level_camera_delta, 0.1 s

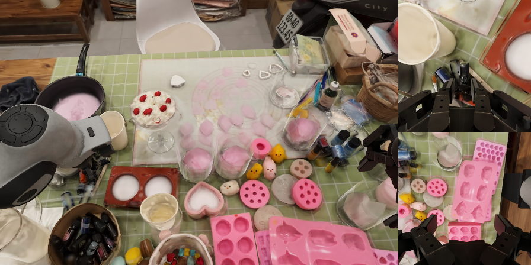R 285 422 157, 1 100 -4, 9 -4 -99, 85. L -279 647 335, -5 95 31, 45 30 -84, 26. Camera 721, 0 84 54, 100 0 0

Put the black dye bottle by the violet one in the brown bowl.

L501512504498499500501
